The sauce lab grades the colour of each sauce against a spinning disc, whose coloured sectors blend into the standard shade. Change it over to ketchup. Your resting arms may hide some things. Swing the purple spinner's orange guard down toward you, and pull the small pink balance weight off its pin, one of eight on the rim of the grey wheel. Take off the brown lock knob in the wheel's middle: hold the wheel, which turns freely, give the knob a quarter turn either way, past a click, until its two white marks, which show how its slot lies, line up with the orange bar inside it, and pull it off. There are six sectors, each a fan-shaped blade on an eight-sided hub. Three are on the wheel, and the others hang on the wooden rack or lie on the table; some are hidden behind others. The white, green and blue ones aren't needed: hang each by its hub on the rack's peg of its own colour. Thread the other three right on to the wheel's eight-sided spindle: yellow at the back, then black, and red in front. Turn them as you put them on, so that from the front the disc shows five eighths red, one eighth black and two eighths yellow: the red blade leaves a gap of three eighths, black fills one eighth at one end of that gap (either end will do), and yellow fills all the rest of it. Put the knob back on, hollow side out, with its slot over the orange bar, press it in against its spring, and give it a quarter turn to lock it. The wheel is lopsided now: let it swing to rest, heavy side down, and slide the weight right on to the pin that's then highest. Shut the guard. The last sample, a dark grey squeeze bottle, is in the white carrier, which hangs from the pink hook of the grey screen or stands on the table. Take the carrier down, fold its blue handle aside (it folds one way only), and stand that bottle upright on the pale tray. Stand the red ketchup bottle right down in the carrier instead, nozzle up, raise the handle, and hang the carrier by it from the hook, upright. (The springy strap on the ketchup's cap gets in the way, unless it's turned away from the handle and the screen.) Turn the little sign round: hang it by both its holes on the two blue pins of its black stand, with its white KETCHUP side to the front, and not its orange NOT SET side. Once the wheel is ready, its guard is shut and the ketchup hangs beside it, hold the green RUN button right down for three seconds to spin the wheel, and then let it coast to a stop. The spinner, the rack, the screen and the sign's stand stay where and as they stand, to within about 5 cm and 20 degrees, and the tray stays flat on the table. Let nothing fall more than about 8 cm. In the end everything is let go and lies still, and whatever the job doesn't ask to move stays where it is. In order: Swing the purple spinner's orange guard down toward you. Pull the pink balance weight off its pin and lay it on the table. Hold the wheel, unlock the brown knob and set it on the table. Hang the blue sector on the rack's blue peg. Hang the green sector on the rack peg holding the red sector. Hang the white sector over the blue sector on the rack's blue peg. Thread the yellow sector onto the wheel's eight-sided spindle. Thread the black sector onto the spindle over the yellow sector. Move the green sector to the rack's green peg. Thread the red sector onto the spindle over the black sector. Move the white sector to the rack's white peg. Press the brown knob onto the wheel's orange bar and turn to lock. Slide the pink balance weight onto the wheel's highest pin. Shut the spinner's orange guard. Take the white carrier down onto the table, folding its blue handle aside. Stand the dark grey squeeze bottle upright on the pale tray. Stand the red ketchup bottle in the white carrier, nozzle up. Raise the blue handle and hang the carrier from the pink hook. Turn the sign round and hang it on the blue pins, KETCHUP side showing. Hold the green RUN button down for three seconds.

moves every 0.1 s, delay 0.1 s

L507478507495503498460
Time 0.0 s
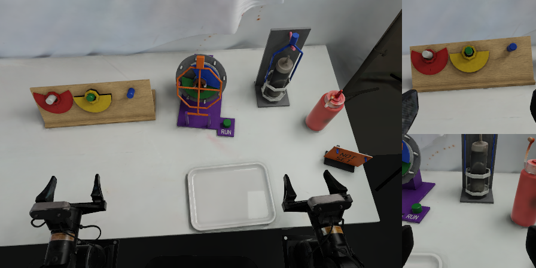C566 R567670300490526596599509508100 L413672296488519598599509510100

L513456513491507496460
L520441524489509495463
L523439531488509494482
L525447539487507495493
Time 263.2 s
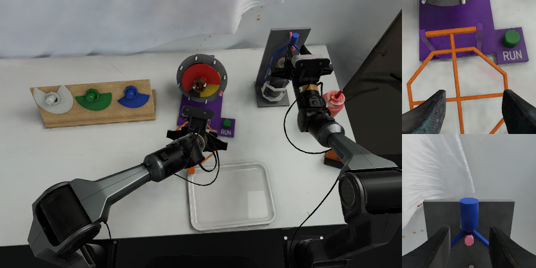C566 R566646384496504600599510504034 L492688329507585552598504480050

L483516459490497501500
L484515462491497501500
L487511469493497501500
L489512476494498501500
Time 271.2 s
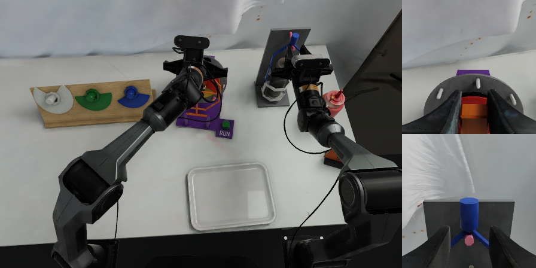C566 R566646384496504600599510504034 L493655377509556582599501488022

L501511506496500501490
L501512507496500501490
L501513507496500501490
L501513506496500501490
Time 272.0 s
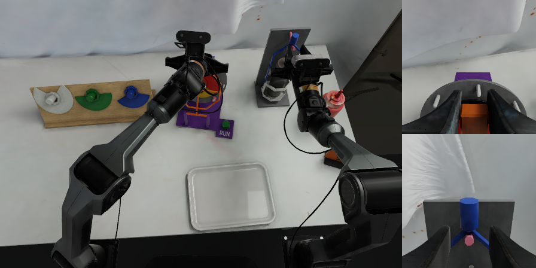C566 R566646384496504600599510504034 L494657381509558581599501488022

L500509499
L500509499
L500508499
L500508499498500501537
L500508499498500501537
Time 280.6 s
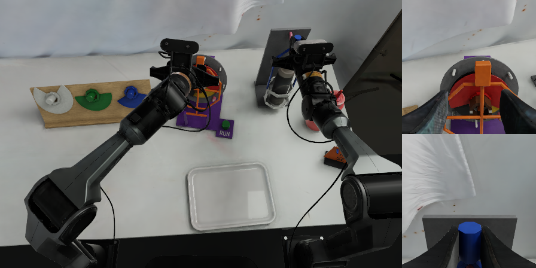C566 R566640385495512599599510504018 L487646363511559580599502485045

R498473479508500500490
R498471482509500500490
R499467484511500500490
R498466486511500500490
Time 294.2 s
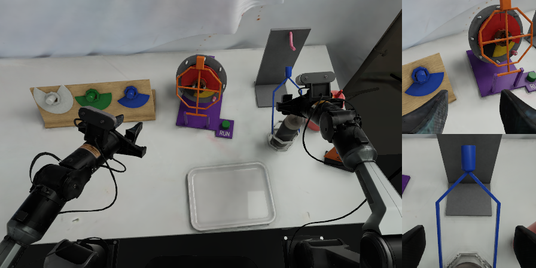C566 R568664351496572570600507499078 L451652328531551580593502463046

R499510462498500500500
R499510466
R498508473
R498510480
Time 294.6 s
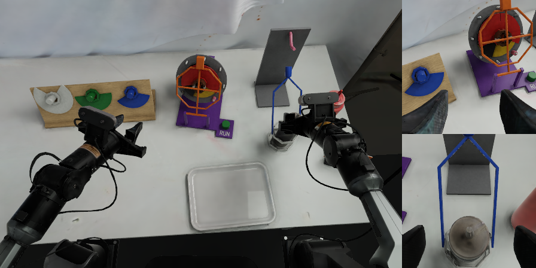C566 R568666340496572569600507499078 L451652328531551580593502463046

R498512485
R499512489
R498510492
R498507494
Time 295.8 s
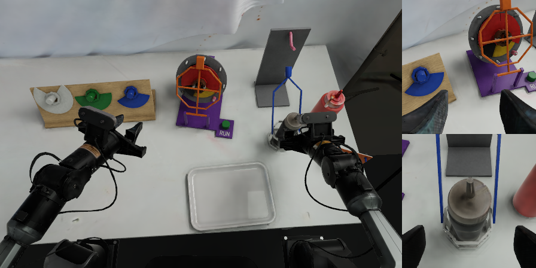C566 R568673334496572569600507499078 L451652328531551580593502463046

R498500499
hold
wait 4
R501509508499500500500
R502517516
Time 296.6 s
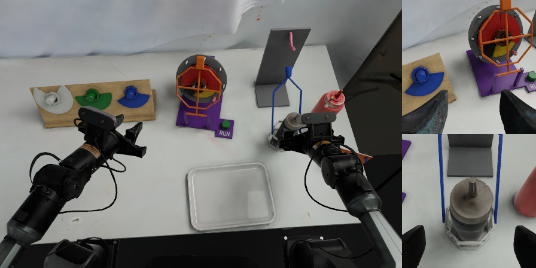C566 R568673334496572569600507499078 L451652328531551580593502463046

R501524522
R501527525
R501527526
R502527526
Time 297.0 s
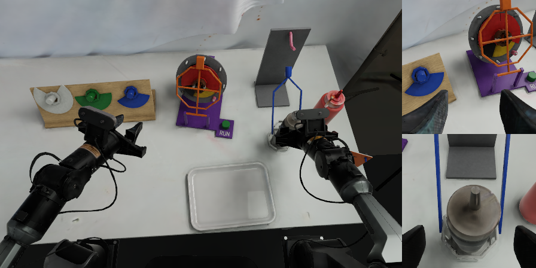C566 R567681341495573568600507500078 L451652328531551580593502463046

R502520520
R502512516
R503505512
R503502509
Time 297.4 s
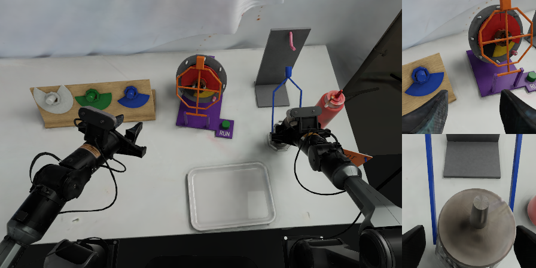C566 R567686345495573568600507500078 L451652328531551580593502463046

R503501507500502500462
R503501505500502500462
R503501505500502500476
R503501504500501499492
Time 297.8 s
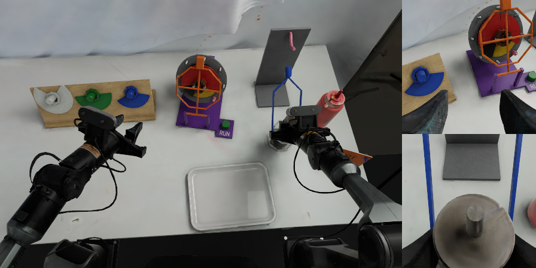C566 R567686345495573568600508499049 L451652328531551580593502463046

R502501504500501499492
R502501503500501499492
R502489502
R501476500
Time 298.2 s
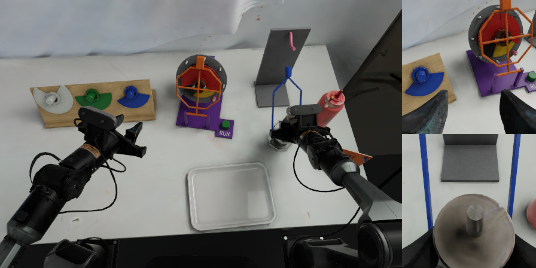C566 R568686346496573568600507498049 L451652328531551580593502463046

R501465500
R499455500
R498451501
R498451501
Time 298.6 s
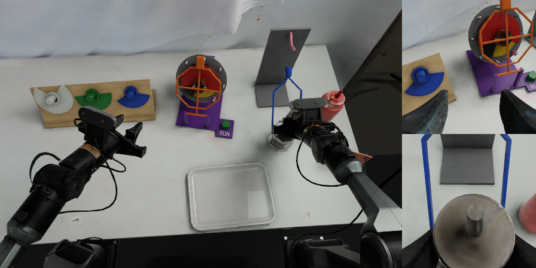C566 R568676347497575566600506498049 L451652328531551580593502463046

R499452500
R499453499
R499465499
R499477498
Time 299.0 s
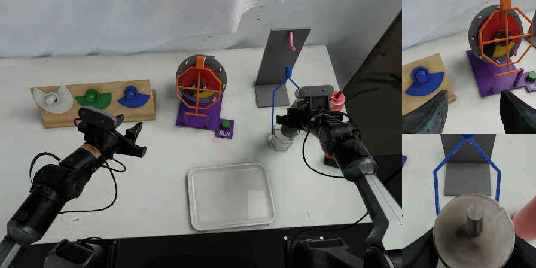C566 R568666347497575566600506498049 L451652328531551580593502463046

R499486498
R499488499
R499488499503500501490
R499487500503500501490
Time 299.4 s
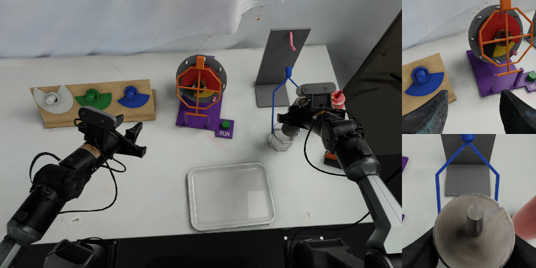C566 R568665347497575566600506498049 L451652328531551580593502463046

R499489500503500501490
R500493500
R501497500
hold
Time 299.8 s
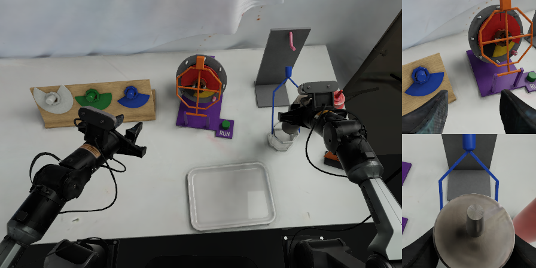C566 R568662347496574567600507498049 L451652328531551580593502463046

hold
hold
hold
R495492497
R490484494
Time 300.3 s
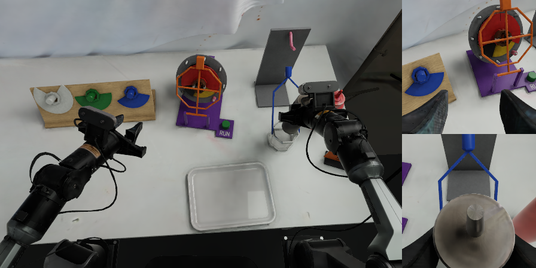C566 R568662347496574567600507498049 L451652328531551580593502463046

R479487485
R471495478499499500490
R470502475
R470513473496500499490
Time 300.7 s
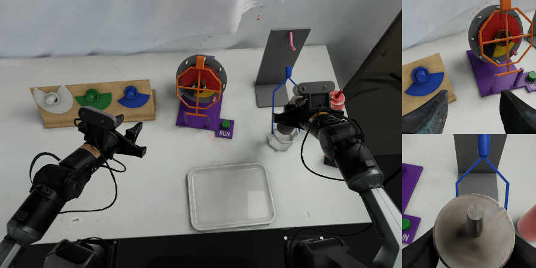C566 R558657340495573568600508500049 L451652328531551580593502463046

R471521473494500499490
R473523474494499499490
R474525474494499499490
R475526472495499498490
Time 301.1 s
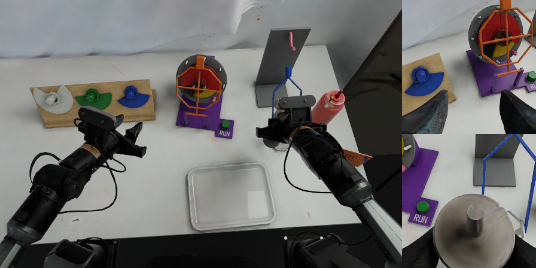C566 R550662333493576565600508501049 L451652328531551580593502463046

R477526473495499498490
R479525472496498497490
R479525470497498496490
R481523471498498496490
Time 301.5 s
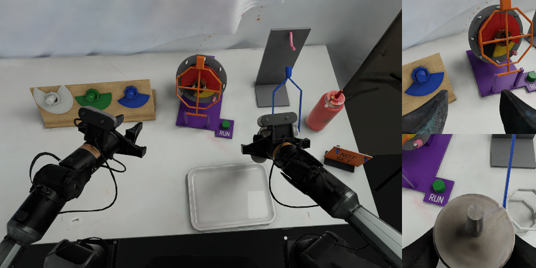C566 R540669324492578562600507504049 L451652328531551580593502463046

R482523469500498496490
R483522468502498497490
R488519473503499497490
R489516475505498498490
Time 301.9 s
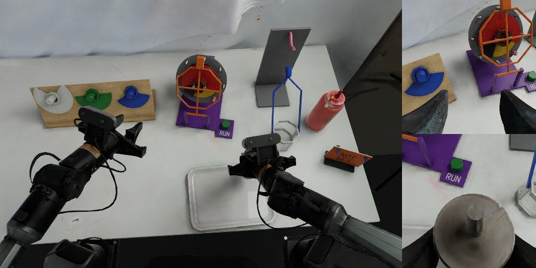C566 R532675314489578562599507508049 L451652328531551580593502463046

R491514477506497498490
R492513478507497498490
R498515486505499498490
R502516493504500498490
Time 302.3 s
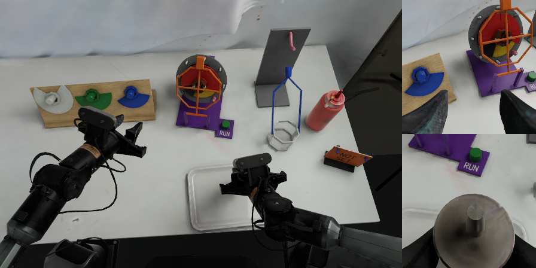C566 R527678306484574565599510514049 L451652328531551580593502463046

R505517498503500497490
R504517498503499496490
R503517498502499496490
R502515499502499496490
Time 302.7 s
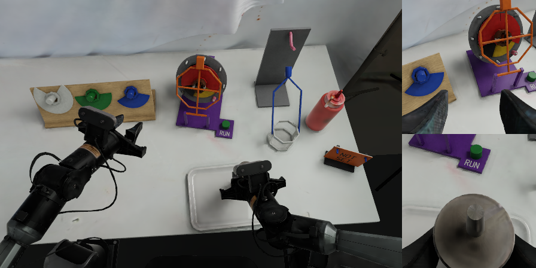C566 R527682305483573566599510514049 L451652328531551580593502463046

R503515500502499496490
R505515500501500495490
R505512500501500495490
R505510500501499495490
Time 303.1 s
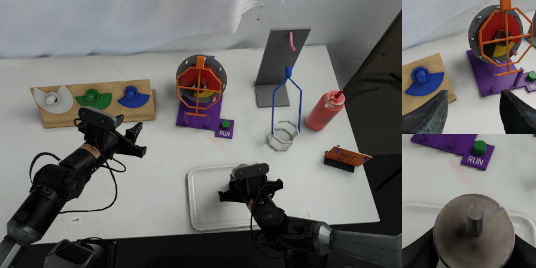C566 R526684305483573566599510513049 L451652328531551580593502463046

R506509501501499495490
R506508501502499495490
R506508501502500495490
R506507501501500495490
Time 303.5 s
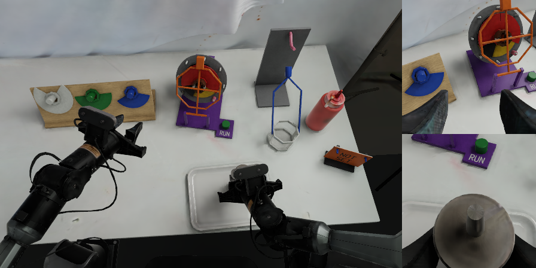C566 R526685305483573567598510514049 L451652328531551580593502463046

R507507501501500495490
R507506501501500495490
R506505500501500496490
R504503501501500497490
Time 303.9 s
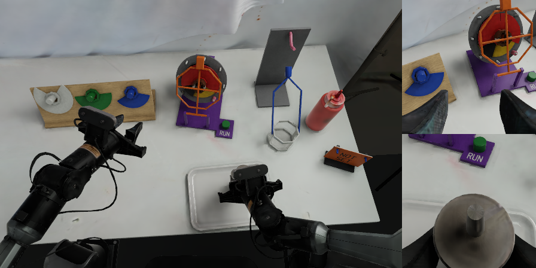C566 R527686305484573567599508515049 L451652328531551580593502463046

R503501501
R503501501
R503501500
R503501500
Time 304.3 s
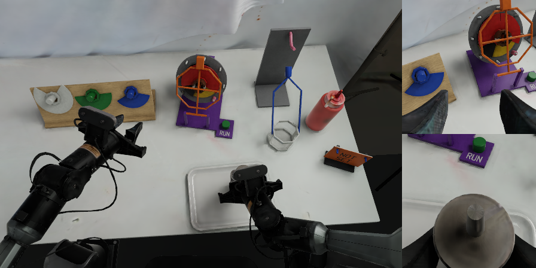C566 R527686305485572567599507515049 L451652328531551580593502463046

R502501500
hold
hold
R501501500500500500533
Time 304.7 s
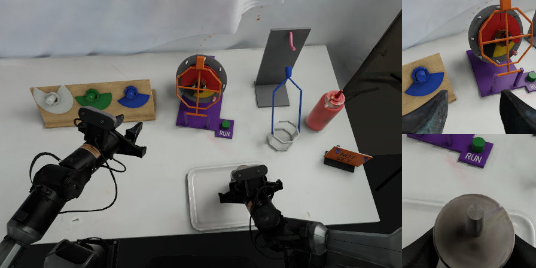C566 R527686305485572567599507515053 L451652328531551580593502463046

R501501500500500500533
R501501500500500500523
hold
hold
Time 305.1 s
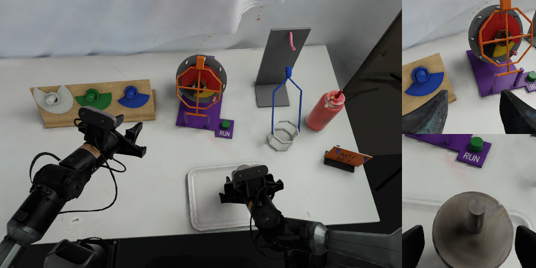C566 R528686305486572568599506515080 L451652328531551580593502463046

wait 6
R501492492
R502484484
R504477479
R505473477
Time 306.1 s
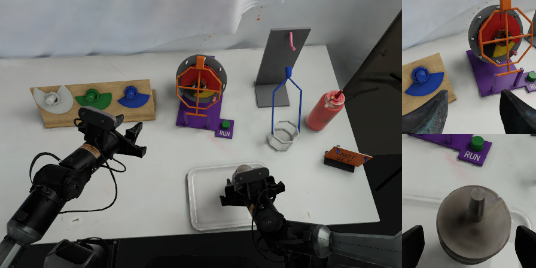C566 R528684301485572567599506516080 L451652328531551580593502463046

R506460486496503499519
R507449494491504497519
R507449506487500497510
R507456513486495498500
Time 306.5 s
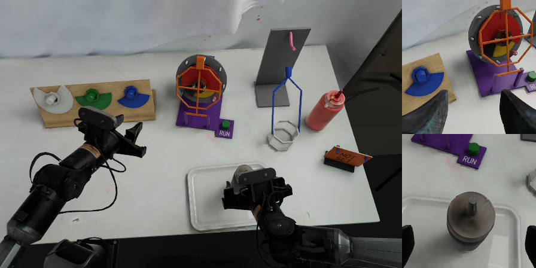C566 R529670300489577563599505512099 L451652328531551580593502463046

R505473518487491502500
R503486521488489506500
R501495525492490510500
R499497530496490513500
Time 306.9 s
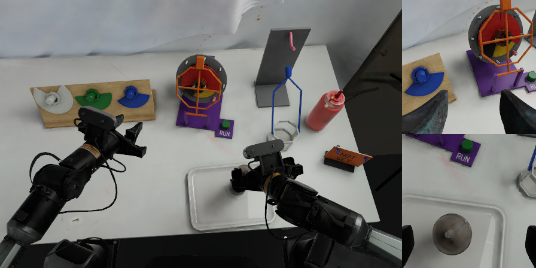C566 R534666307485586549598508516099 L451652328531551580593502463046

R505497534502494514500
R510497537506497512500
R511497531506499510500
R517497529508502506500
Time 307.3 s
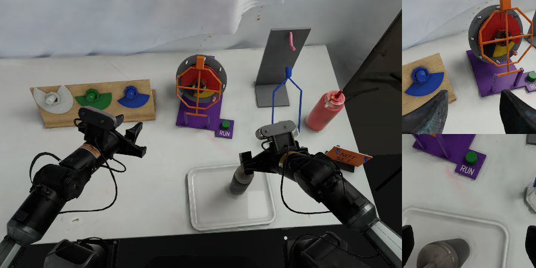C566 R538666318474583550596519519099 L451652328531551580593502463046

R523496528510505504500
R529496529511507503500
R521495523509506502500
R522495521509506501500
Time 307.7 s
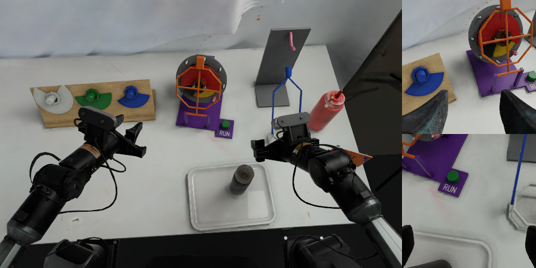C566 R547666325475578558597520514099 L451652328531551580593502463046

R527496522509508500500
R535498525511509499500
R525497520509507500500
R527498519509507499500
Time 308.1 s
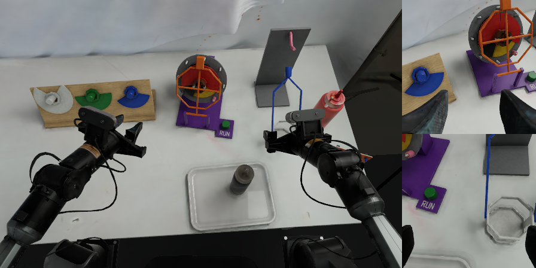C566 R557667331482573566598518507099 L451652328531551580593502463046

R531498519509509498500
R538499521510511497500
R528498517508508498500
R530499515508508497500
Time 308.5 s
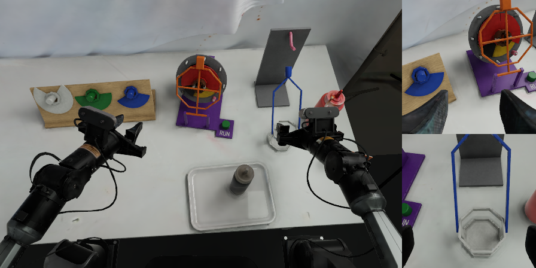C566 R568668336491569572599514498099 L451652328531551580593502463046

R534501515509509496500
R541502516510511495500
R531500513508509496500
R529499512508509495500
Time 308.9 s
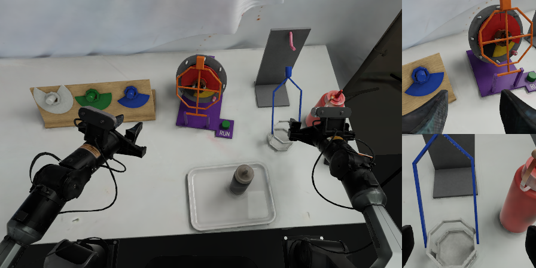C566 R579670340501564577599510490099 L451652328531551580593502463046

R531501511507509495500
R528501509507508495500
R522500507506506496500
R517499506505504497500
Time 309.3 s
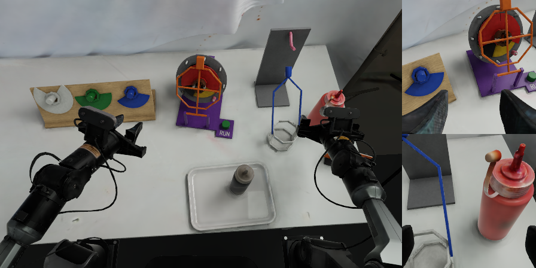C566 R587671342511560579598507482099 L451652328531551580593502463046

R516499506504504497500
R525504506506506495500
R533507506508508494500
R528505506508506495500
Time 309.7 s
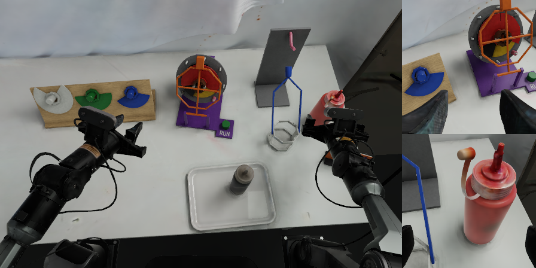C566 R594675343518557580597502476099 L451652328531551580593502463046

R521507505510503496500
R516509503511500497500
R513510502512499498500
R508504503510498499500
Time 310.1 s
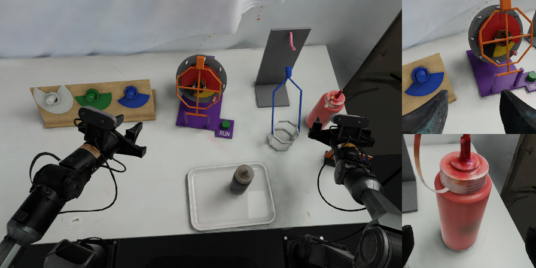C566 R600680342522550584597500474099 L451652328531551580593502463046

R502501506509497501500
R498501508507497503500
R497502508506497503500
R497502507506497503500
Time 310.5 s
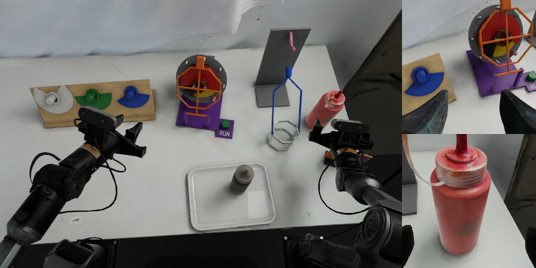C566 R600682343518546587597504478099 L451652328531551580593502463046

R497502507506497503500
R497502506506498503500
R497502506506498503500
R499499505505499502500
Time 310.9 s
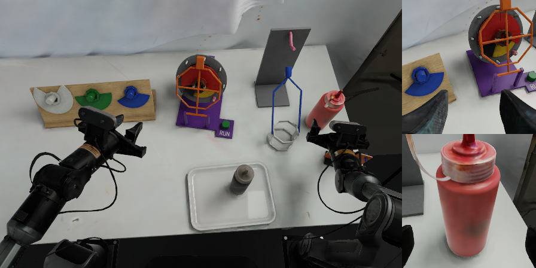C566 R599685345514543589598508481099 L451652328531551580593502463046

R500496504504499501500
R501495503503500500500
R501495503
R501494503503500500500
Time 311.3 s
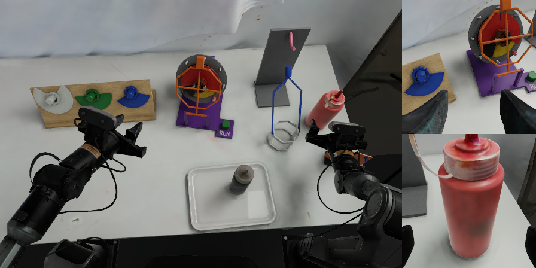C566 R599685345513543589598509482099 L451652328531551580593502463046

R501494503503500500500
R501495502
R501497502
R501498501
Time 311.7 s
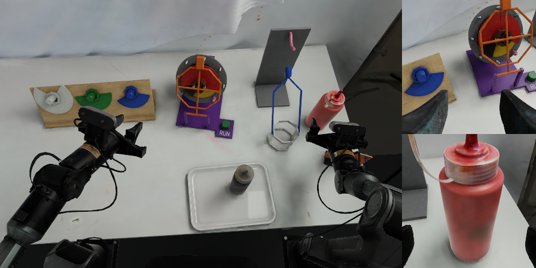C566 R599684345513541590598509482099 L451652328531551580593502463046

hold
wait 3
R502500511
R503500522
R504504530
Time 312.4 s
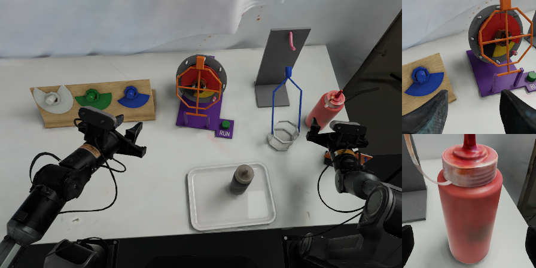C566 R600684348513540591598509482099 L451652328531551580593502463046

R504509531
R504513528
R504513525
R503510520
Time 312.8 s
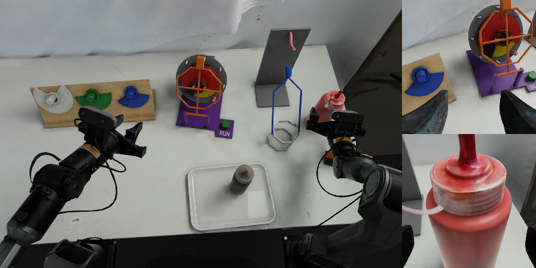C566 R601687358512540591598510482099 L451652328531551580593502463046

R502507515
R501506511
R500505508
R499504505
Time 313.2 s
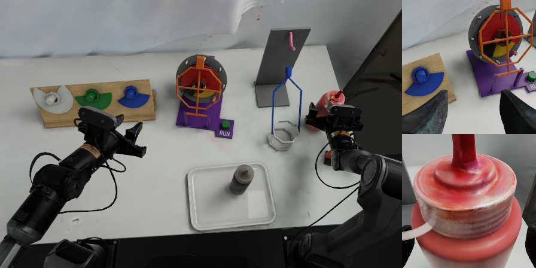C566 R602689362512540591598510482099 L451652328531551580593502463046

R499502503
R499502501
R499502501499500500460
R498502501499500500460
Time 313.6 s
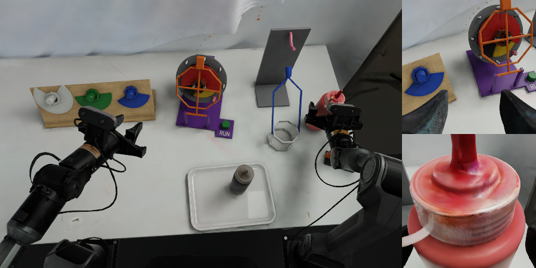C566 R602689362512540591598510482077 L451652328531551580593502463046

R498502501499500500465
R499501500499500500483
R499501500499500500484
R499501500499500500484
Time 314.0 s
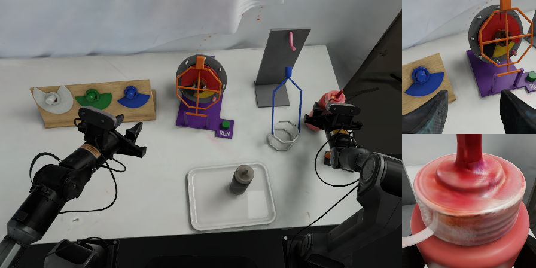C566 R602689363513540591598510482067 L451652328531551580593502463046

R499501499499500500484
R500493499
R500485499
R500486499
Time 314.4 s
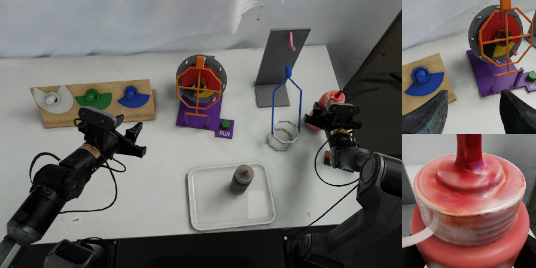C566 R602689362513542590598509481067 L451652328531551580593502463046

R500487500
R499487502503499499490
R499487503504499499490
R499487503504499499490
